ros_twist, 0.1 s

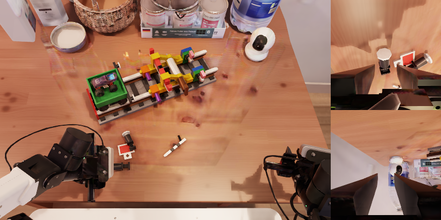R 213 -335 149, 80 -13 -58, 17 99 1, 24. L 192 134 42, 27 -45 -85, 96 6 27, 34. Camera 3 -4 784, 45 -2 -90, 2 -100 3

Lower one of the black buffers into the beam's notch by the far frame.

right_twist: {linear: {x: -0.008, y: 0.003, z: -0.001}, angular: {x: -0.01, y: 0.01, z: 0.02}}
right_gripper: {position: 0.025}
left_twist: {linear: {x: 0.000, y: 0.000, z: 0.000}, angular: {x: 0.00, y: 0.00, z: 0.00}}
left_gripper: {position: 0.034}
